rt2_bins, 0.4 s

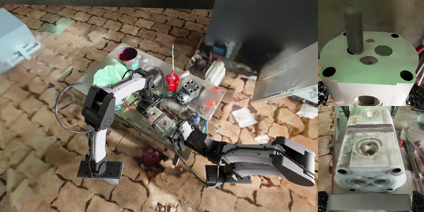R 174 -49 77, 60 65 -47, 73 -68 -1, 84. L 285 71 80, -17 -19 -97, 74 -68 0, 84. Camera -172 25 876, 53 1 -85, 3 -100 1

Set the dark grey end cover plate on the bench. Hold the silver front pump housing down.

0 126 127 160 129 128 128 137 123 130 149 120 126 128 0
